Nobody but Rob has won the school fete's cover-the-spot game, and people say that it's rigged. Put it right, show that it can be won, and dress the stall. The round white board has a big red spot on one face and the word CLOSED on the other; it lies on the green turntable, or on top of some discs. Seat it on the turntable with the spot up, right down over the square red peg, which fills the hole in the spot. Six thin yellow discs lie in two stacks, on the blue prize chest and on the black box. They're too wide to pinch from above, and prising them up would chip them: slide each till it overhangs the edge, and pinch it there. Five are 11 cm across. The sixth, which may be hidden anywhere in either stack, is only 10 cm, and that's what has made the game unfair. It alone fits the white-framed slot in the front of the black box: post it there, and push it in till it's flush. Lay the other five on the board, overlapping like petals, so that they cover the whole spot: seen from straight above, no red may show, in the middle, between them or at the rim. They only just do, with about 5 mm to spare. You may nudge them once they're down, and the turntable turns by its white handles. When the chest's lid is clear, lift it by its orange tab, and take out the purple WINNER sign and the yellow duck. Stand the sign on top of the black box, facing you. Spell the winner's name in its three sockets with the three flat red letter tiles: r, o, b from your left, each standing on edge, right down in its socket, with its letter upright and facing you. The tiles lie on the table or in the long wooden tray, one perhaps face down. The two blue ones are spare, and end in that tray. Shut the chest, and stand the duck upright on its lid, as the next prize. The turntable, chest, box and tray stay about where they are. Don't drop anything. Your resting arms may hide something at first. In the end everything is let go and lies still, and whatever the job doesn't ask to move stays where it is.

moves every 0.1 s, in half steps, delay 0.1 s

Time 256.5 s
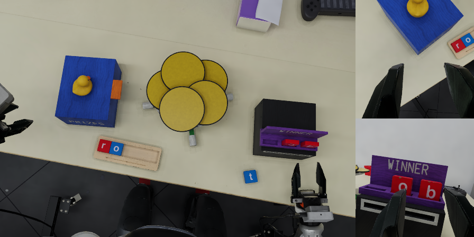C576 R576682269493467594599483502040e556681193 L422662291534584542575503434044e418628231

R493512481486486468500 L504504497
R476516478486486458500
R462520478488488455500
R452524482490488453500
R449526487492486455500
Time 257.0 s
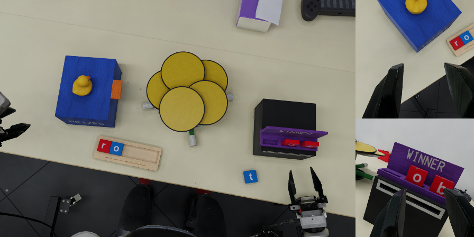C576 R571685265477478595591460513040e558679191 L422662290535584542574503433044e417628229

R464520490494480456500
R478516492493474459500
R492514491491472461500
R495512493491472463500
R495516493490472465500
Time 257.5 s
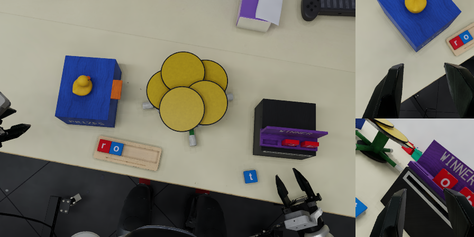C576 R564688264455493589570436531040e561677193 L422662290535584541574502433044e417628229

R495514493490470465500
R497514492490472465500
R497512492492472467500
R497514492492472467500
R497514494492472465500e515492528
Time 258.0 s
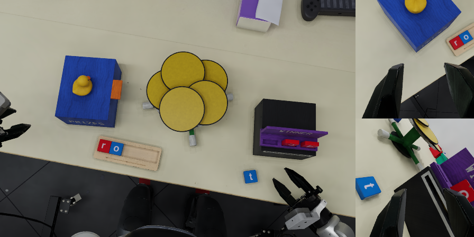C576 R561691263435514575541423549040e567674199 L422662290535584541574502433044e417628229

R499512494492472465500e513492526
R501510496492474465500
R503510493492474465500
R501514494492472465500
R499516494491470463504
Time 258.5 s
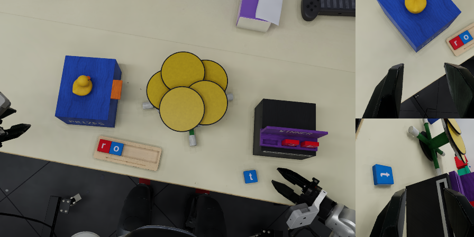C576 R560693263426536557508420560040e570671206 L422662290535584541574502433044e417628229

R499516494489472463500
R501516492489472463500
R499514494489470463500
R501514496491470463500e517466525
R501514496491470463500e516464523
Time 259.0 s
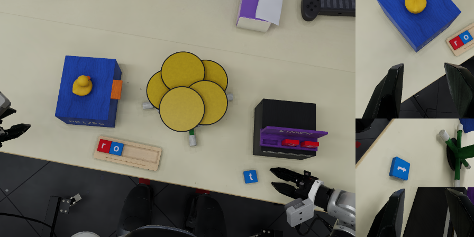C576 R558696262427556539476425562043e573667211 L422662290535584541574502433044e417628229

R501514494489470463500
R499514494490470465500
R501512496490470465500
R504514497492470465500
R504514497490470467500
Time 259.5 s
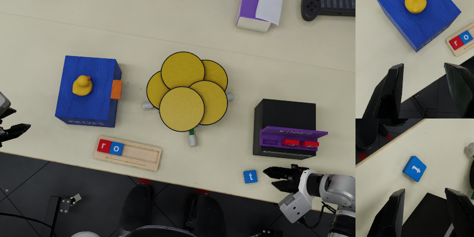C576 R557699262439577516440441555043e575661218 L422662290535584541574502433044e417628229

R504514497490468467500e504470534
R504514497490468467500e502466536
R507516495488466468500
R505516495488466470500
R506512497488468470500
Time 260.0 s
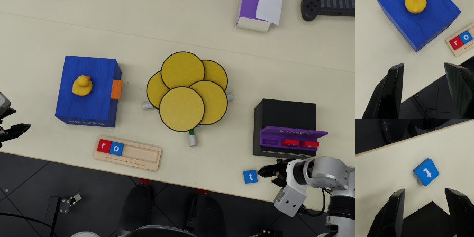C576 R556701262457590497416461538043e575656226 L422662290535584541574502433044e417628229

R504510497488468470500
R502508502490468469500
R498504502493468471500e490474536
R496502503493468473500e490472534
R494504501505470473500
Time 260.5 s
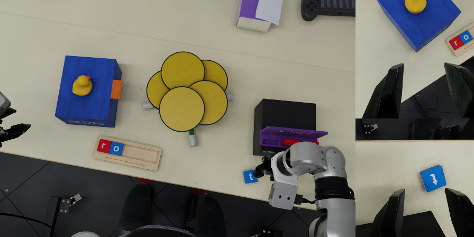C576 R555702262481596482403483515043e573653233 L422662290535584541574502433044e417628229

R486504501513474481500
R485498507520480488500
R489492516521486492500
R490490514519490493500e506478497
R488490514517490493500e504474499
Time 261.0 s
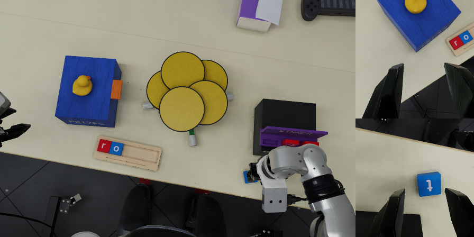C576 R552704261494599487400494496043e573652234 L422662290535584541574502433044e417628229

R492492512515490491500
R487498506513490494500
R494494511511494496500
R498494511510498498500
R502494512506502499500
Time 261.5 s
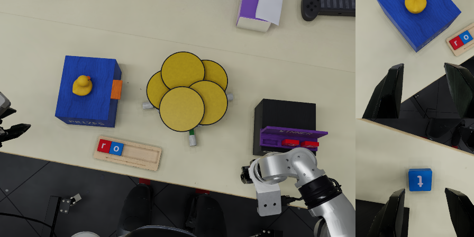C576 R549703262499600494401498487043e574649233 L422662290535584541574502433044e417628229

R502494510
R506494509
R506494511
R506494509
R503496508
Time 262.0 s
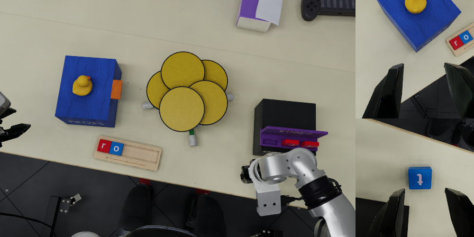C576 R549703262499600495401498487043e574649233 L422662290535584541574502433044e417628229

R501498504
hold
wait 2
R500516502
R500528502
R500534500
